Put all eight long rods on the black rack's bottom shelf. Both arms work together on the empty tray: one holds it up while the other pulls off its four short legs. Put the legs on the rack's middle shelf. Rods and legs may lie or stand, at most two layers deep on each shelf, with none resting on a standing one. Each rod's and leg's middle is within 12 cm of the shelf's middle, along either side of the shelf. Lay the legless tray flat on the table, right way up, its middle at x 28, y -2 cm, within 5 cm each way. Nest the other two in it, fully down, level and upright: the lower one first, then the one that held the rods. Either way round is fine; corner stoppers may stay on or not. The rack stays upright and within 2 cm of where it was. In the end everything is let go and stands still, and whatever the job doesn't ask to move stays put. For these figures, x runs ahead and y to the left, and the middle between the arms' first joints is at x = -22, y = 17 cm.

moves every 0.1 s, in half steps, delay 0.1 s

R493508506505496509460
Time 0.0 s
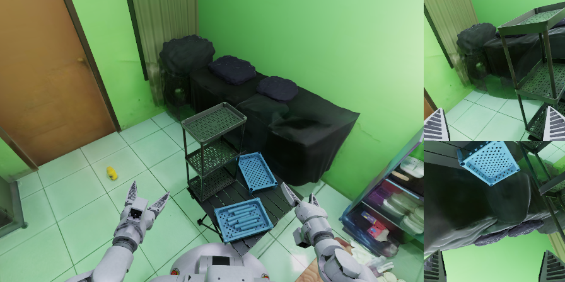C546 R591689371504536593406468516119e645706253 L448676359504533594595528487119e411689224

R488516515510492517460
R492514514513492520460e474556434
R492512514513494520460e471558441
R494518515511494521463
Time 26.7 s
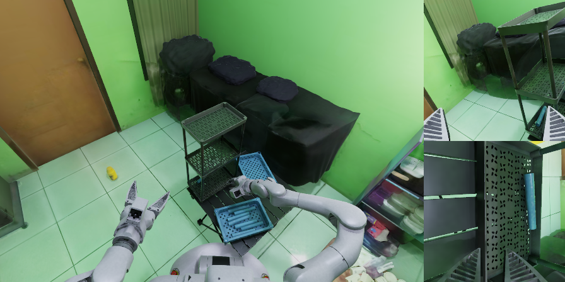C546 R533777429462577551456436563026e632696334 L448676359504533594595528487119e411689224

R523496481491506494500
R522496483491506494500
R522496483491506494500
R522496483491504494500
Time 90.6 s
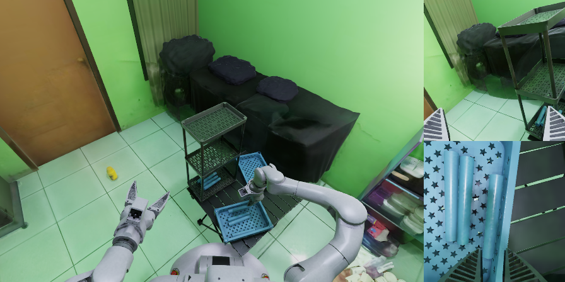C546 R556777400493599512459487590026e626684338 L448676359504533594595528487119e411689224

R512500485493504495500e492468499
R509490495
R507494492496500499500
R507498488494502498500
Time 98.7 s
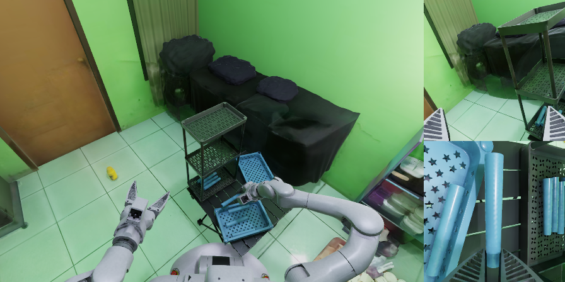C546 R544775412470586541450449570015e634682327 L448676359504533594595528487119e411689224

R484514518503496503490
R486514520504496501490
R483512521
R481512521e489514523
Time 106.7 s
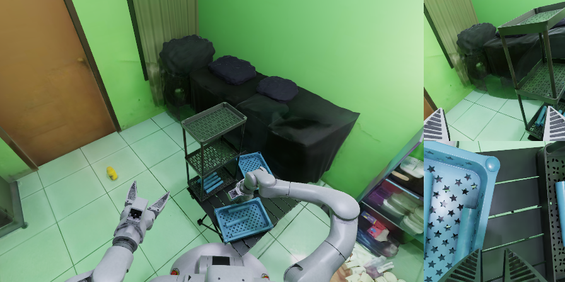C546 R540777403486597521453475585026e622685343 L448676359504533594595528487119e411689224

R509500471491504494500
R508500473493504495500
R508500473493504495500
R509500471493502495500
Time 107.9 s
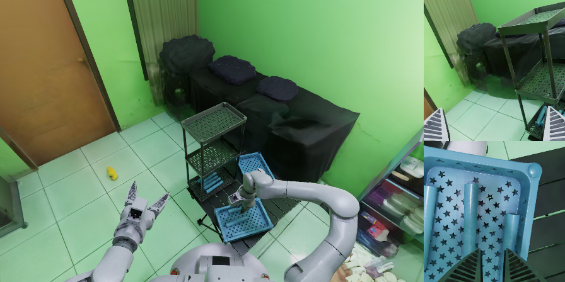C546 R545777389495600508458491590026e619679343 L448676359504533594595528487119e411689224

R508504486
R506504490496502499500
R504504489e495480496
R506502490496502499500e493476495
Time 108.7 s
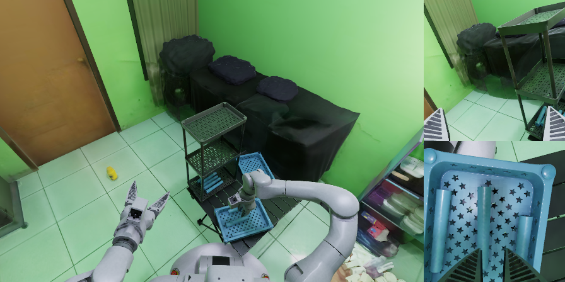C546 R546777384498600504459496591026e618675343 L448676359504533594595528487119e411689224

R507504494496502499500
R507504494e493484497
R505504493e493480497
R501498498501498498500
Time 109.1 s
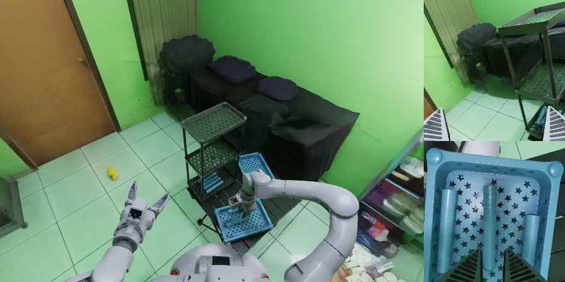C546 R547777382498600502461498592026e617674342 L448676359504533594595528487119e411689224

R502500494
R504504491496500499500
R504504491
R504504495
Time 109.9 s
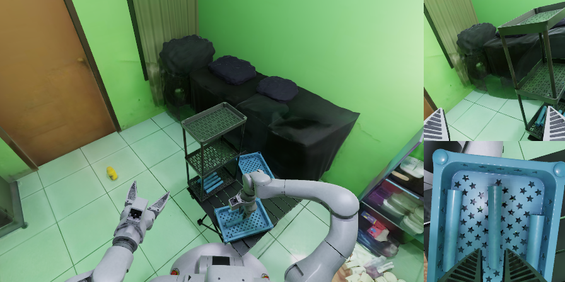C546 R547777381500600500461499592026e616671342 L448676359504533594595528487119e411689224

hold
hold
hold
hold
hold
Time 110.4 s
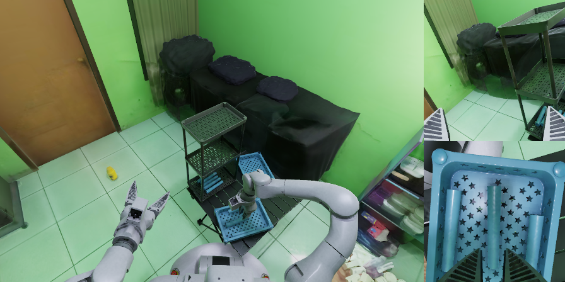C546 R547777381499600501460499592026e616671342 L448676359504533594595528487119e411689224

R500514500
R500524500
R500534496
R501536496
R504536495
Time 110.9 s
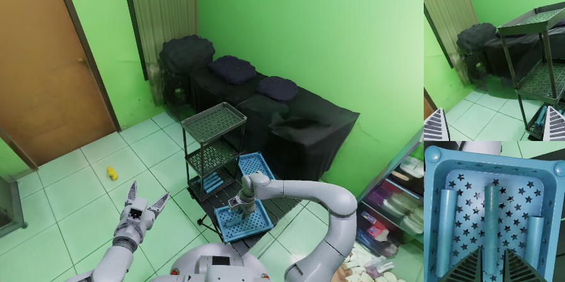C546 R547782382499600501460499592026e616673343 L448676359504533594595528487119e411689224

R503536497
R503536497499502497500
R505526498
R505524498
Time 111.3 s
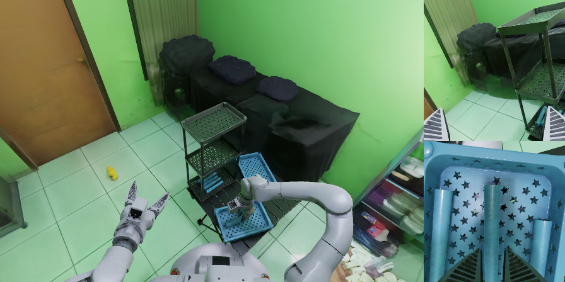C546 R547787381499600501460499592026e615675344 L448676359504533594595528487119e411689224

R504528500
R504522500
R504510500
R504504501501500498482
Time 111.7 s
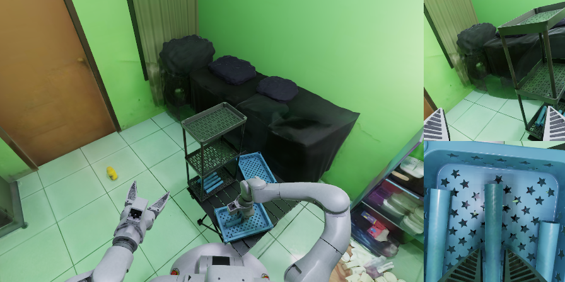C546 R547790381499600500461500592026e615677345 L448676359504533594595528487119e411689224

R504504501501500498482e504512501
R504504501501502498492e504512501
R503504497500502500493
R503492497500500500493
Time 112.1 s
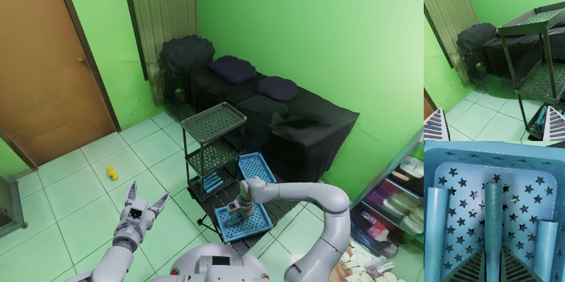C546 R547790382500600501461499592017e615678346 L448676359504533594595528487119e411689224

R503480497
R502472501
R499468502
R497468501
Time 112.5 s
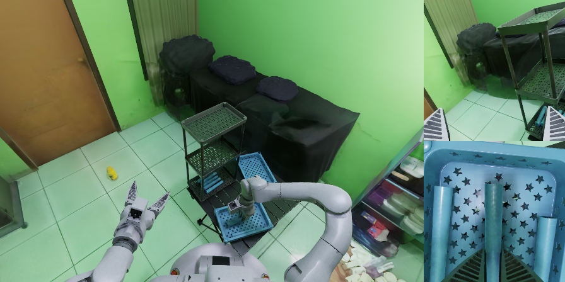C546 R548786381500600501461500592017e616676344 L448676359504533594595528487119e411689224

R496466500
R496466500
R497466501
R497466501
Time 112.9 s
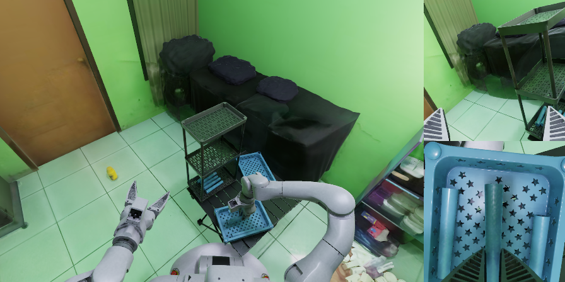C546 R548781381500600500461500592017e616673343 L448676359504533594595528487119e411689224

R497464501
R497474501
R497486503
R497494501
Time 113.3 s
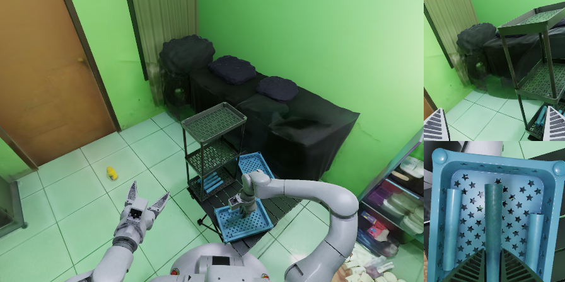C546 R548776381500600501461499592017e616671342 L448676359504533594595528487119e411689224

R497496501
R498496499
R498496499
R498496499
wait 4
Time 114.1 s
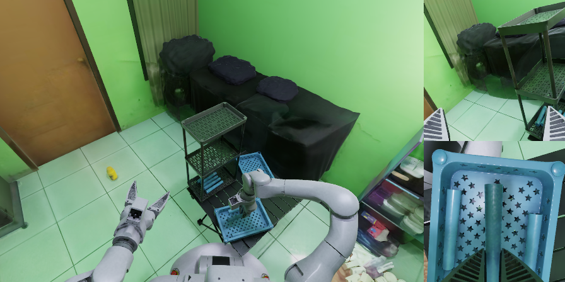C546 R547776381500600501461499592016e616671342 L448676359504533594595528487119e411689224

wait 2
R494500510504498501490
R489500522509496506490
R488502530512494507490
R488502530512494507490
R489504528512494507490
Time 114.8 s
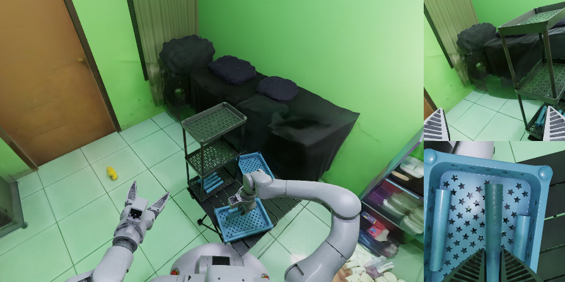C546 R545775386496600508458491590016e618672341 L448676359504533594595528487119e411689224

R491504529512494507490
R492506525510496506490
R492508525510496506490
R492508525510494506490
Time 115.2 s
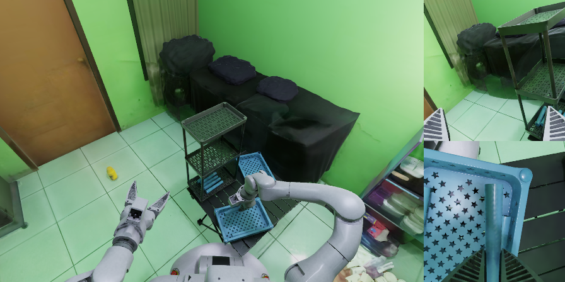C546 R542775392490598517455481587016e621674339 L448676359504533594595528487119e411689224

R490508524510494506490
R490508524510494508490
R493510523510494508490e519528495
R493510523510496506490
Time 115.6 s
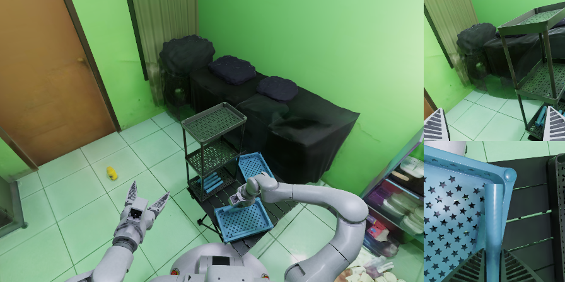C546 R541775398484596524453472583016e624676338 L448676359504533594595528487119e411689224

R489508523510496506490
R488504525510494506490
R488506525510494508490
R491510522510496506490
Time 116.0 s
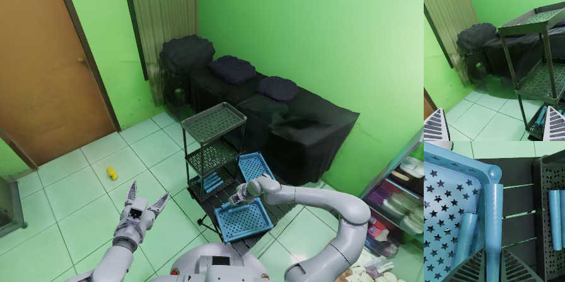C546 R538774404479593531451462579016e626680336 L448676359504533594595528487119e411689224

R491510522510496506490
R491510522510494506490e516532493
R490510524510494506490e516534493
R489510523510494508490
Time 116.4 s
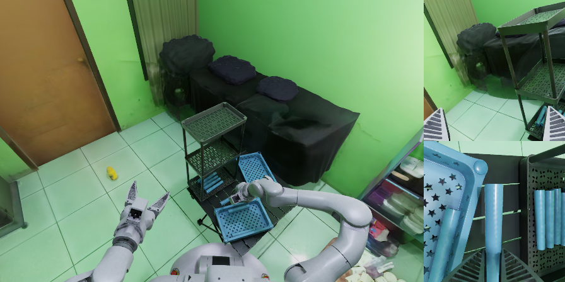C546 R536775409474589538450454573016e629684335 L448676359504533594595528487119e411689224

R489508523508494507490
R492512520507496505490
R490512524507498505490
R490512524505498504490
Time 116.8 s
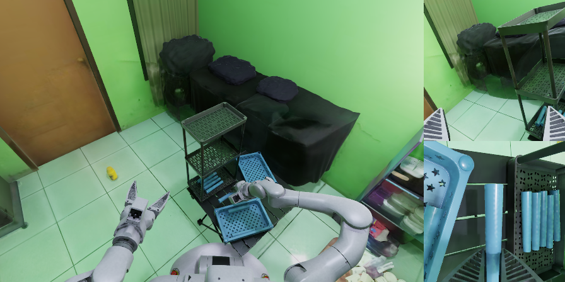C546 R533775414468585543450447568016e630687334 L448676359504533594595528487119e411689224

R490514526505498504490
R489514523506498502490
R489514522
R487514523502498501490e492522516
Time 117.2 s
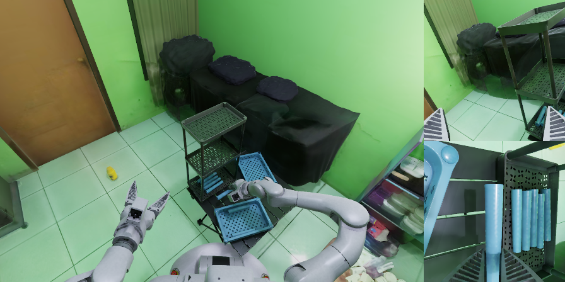C546 R531776419466583545450444566016e630689336 L448676359504533594595528487119e411689224

R483512526e490524515
R488522519
R487518521
R485516522
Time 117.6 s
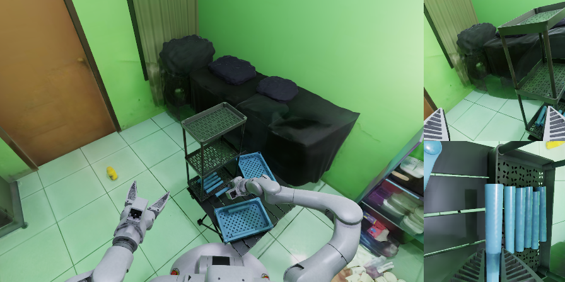C546 R528777425465582546450443565016e627692339 L448676359504533594595528487119e411689224

R483516521
R482516523
R482514523
R481514521
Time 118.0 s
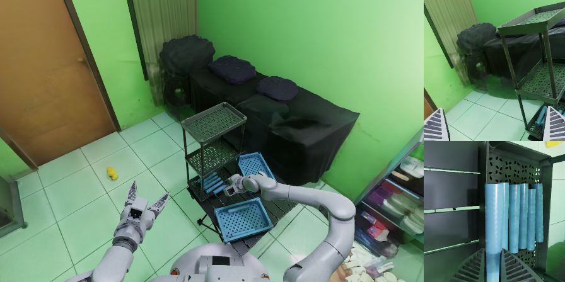C546 R525778430466582546450443565016e623693343 L448676359504533594595528487119e411689224

R481516521e485522516
R484516519e486522514
R490524515
R490520515
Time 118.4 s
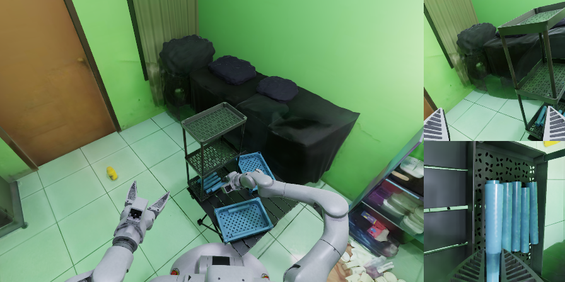C546 R523780434465582546450443565016e620695346 L448676359504533594595528487119e411689224

R490516513
R492516510
R494518509
R494518509
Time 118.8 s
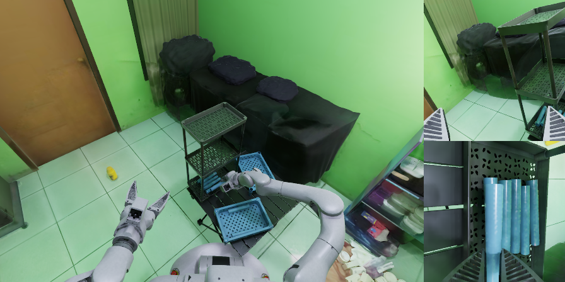C546 R521782436466582545450443565016e618696348 L448676359504533594595528487119e411689224

R494518509
R495516507
R497516507
R498512506
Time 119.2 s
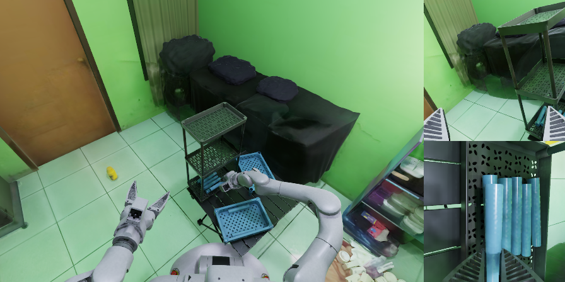C546 R521784438465582545450443565016e617698349 L448676359504533594595528487119e411689224

R497508501502498501514
R498506499502498501512
R501508498500500500510
R501510498
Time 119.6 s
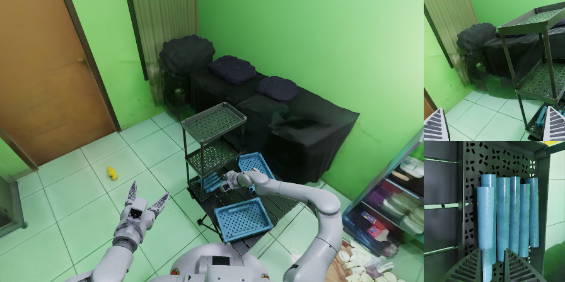C546 R520784438465581546450442564026e617698349 L448676359504533594595528487119e411689224

R504498495
R505486493
R508474497
R506480500
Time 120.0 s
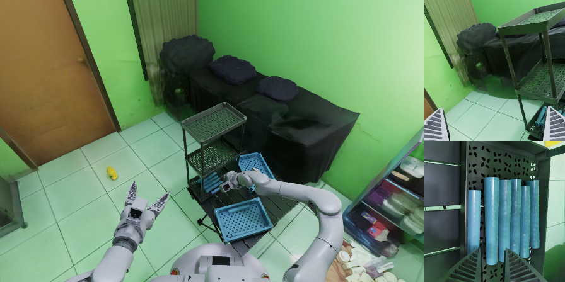C546 R520782437465582545449442564026e617698348 L448676359504533594595528487119e411689224

R504492501e505508498
Re503512499
R506510500
R506510500
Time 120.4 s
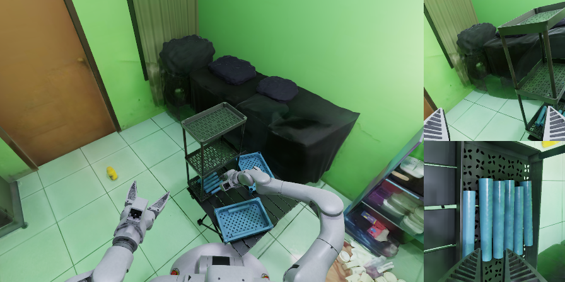C546 R520780437464581546450442564026e618697348 L448676359504533594595528487119e411689224

R504508501
R504506501
R504506501
R504506501
R504506501
R504506501
R504504501
hold
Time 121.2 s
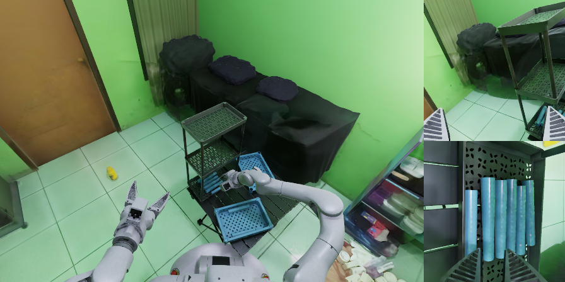C546 R521781437465582546450442564026e618698348 L448676359504533594595528487119e411689224

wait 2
R507496492
R515492484
R519488479
R523488481498502499500
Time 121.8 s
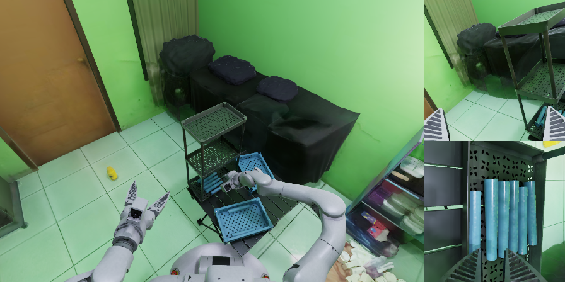C546 R522780434465582546450442564026e620697346 L448676359504533594595528487119e411689224

R523488479
R521488478496502499500
R521490478
R521490480497504497500
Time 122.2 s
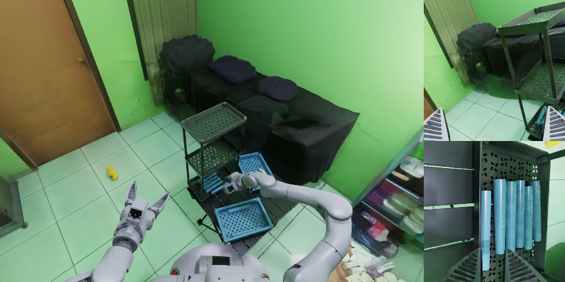C546 R526778431465583545450444566026e623696344 L448676359504533594595528487119e411689224

R523492479495504496500
R523494479493504497500e509502493
R525498480491506496500e509504493
R523500481493506497500
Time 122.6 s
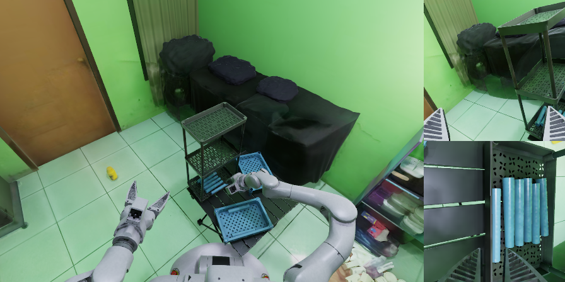C546 R530777427469585542450447569026e625695342 L448676359504533594595528487119e411689224

R523502479491504496500
R523498479491506496500
R522494483491506494500
R524494484491506494500
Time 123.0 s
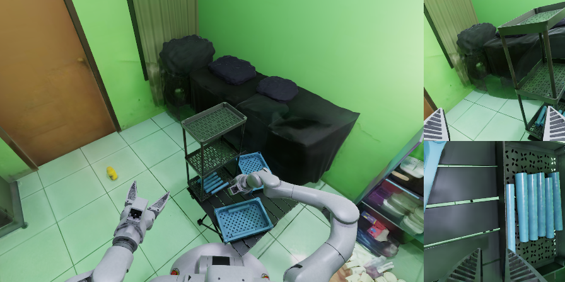C546 R536777422474589537452454575026e626694341 L448676359504533594595528487119e411689224

R522496483491506494500
R524496482491506496500
R522498483491506496500
R524498484491506494500
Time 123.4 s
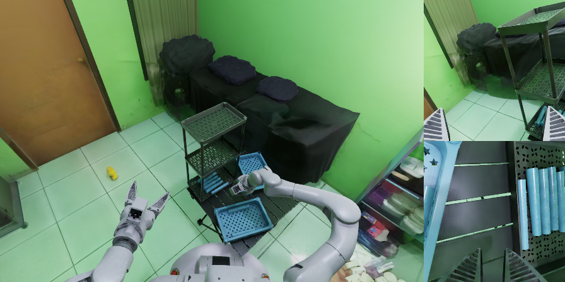C546 R539777419477592533453460579026e626693341 L448676359504533594595528487119e411689224

R526500482491506494500
R524498482489506496500e500502500
R524498482489508496500e499500502
R524502482491508494500
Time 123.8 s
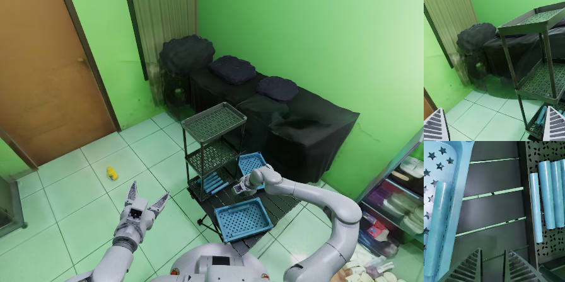C546 R544777416482594528455467583026e626692341 L448676359504533594595528487119e411689224

R525502480491506494500
R523500481491504496500
R523500481491506496500
R523500481490506494500
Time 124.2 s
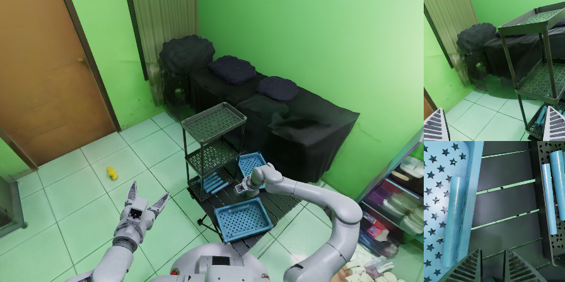C546 R549777412486596523458474587026e626691341 L448676359504533594595528487119e411689224

R525498480490506494500
R524498482491506496500e496472499
R524498482491506496500e495470496
R517488490493504495500
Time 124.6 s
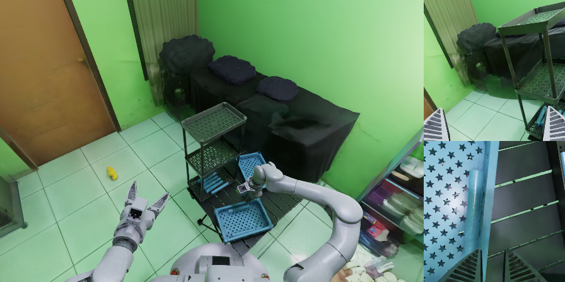C546 R554778408491598515461482590026e625688340 L448676359504533594595528487119e411689224

R517494485493504495500
R511498487494504498500
R513498490494504498500
R515498489493504495500e493470497
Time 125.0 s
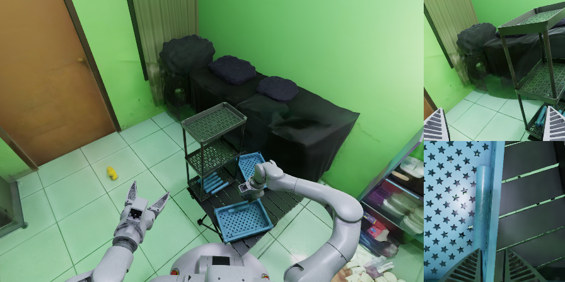C546 R557777405493599512463487592026e624685340 L448676359504533594595528487119e411689224

R516500487493504495500e491464496
R508490497
R506492496498500499500
R507496492496502499500
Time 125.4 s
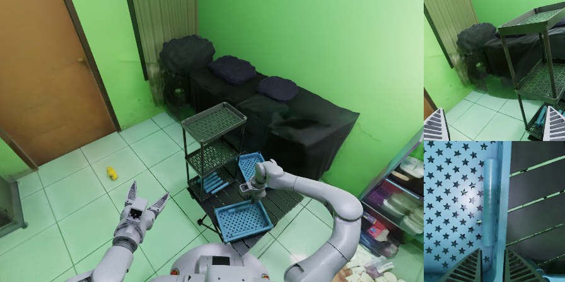C546 R560777403496600508465491593026e623681340 L448676359504533594595528487119e411689224

R508498490494502498500e493474497
R508500490e491470496
R504490500498500499500
R503492497
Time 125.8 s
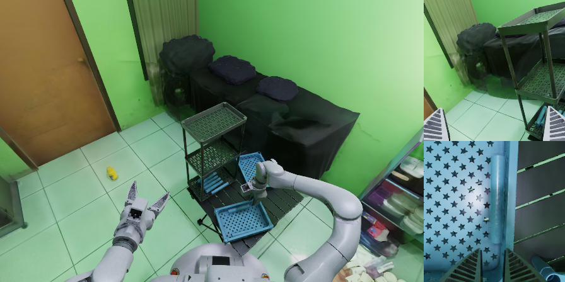C546 R562777402497600505467494594026e623678340 L448676359504533594595528487119e411689224

R504498495498502499500
R503500493e491476496
R506500491496502499500e490472498
R503490499
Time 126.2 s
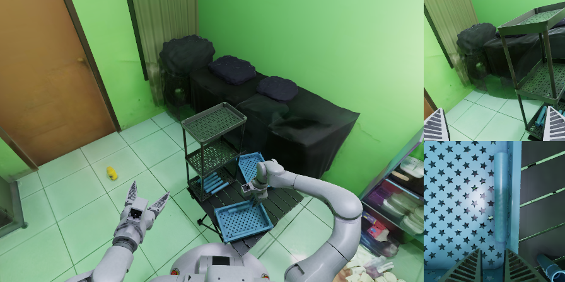C546 R563778400498600503468496595026e622676339 L448676359504533594595528487119e411689224

R503494497498500499500
R505498493
R505498493496500499500e490478498
R505498493e488474497
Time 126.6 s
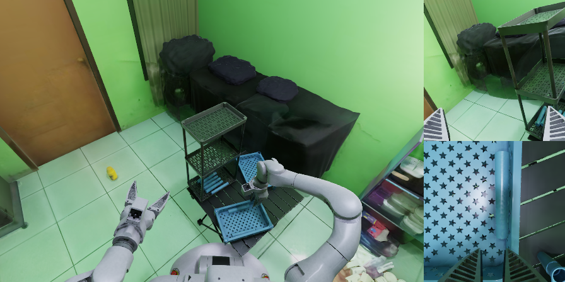C546 R565778399499600502469498595026e621674339 L448676359504533594595528487119e411689224

R502492501501500498500
R501494498
hold
hold
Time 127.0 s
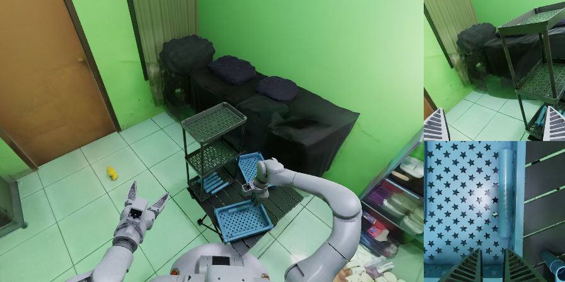C546 R565777399500600501469499595026e620671339 L448676359504533594595528487119e411689224

hold
hold
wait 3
R502512501
R502524501498500499500
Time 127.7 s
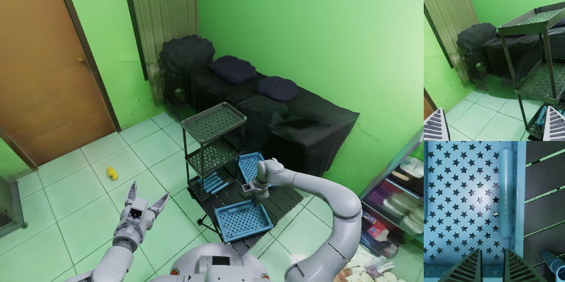C546 R565777399500600501469499595026e620671339 L448676359504533594595528487119e411689224

R501534498
R501536498
R503536499
R503536499
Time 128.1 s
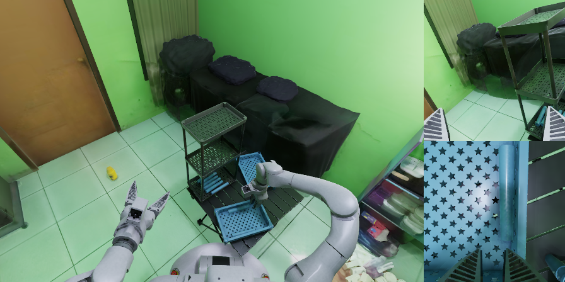C546 R565782399500600501469499595026e620673340 L448676359504533594595528487119e411689224

R503532499
R503528499
R503526499
R495518496
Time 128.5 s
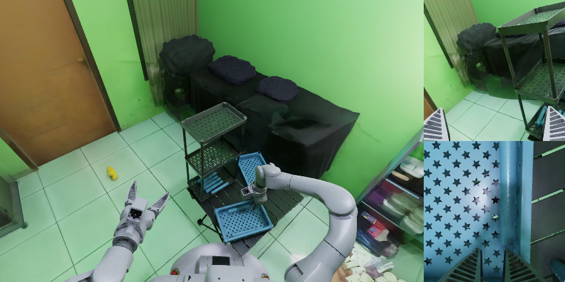C546 R565788399500600501469499595026e619675341 L448676359504533594595528487119e411689224

R487512495e489496506
R478508491
R474504490
R479500494
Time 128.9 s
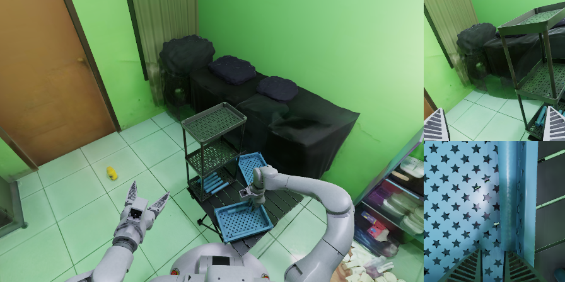C546 R562790398500600500469500595026e617675343 L448676359504533594595528487119e411689224

R476500495
R471502491
R474502490
R476502490
